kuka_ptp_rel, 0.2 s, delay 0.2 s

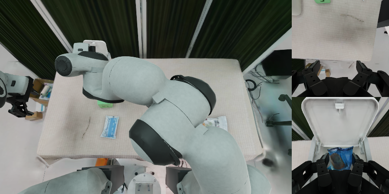R joints 42 41 5 -87 -55 142 42, 600 275 161, 61 -3 -79, -3 -100 1, 52. L joints 19 -20 17 -150 7 130 72, 328 491 231, 0 0 -100, -100 -7 0, 85. Camera 104 -5 870, 39 1 -92, 2 -100 0

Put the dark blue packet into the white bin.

R: GRIP(66.4)
L: GRIP(84.8)
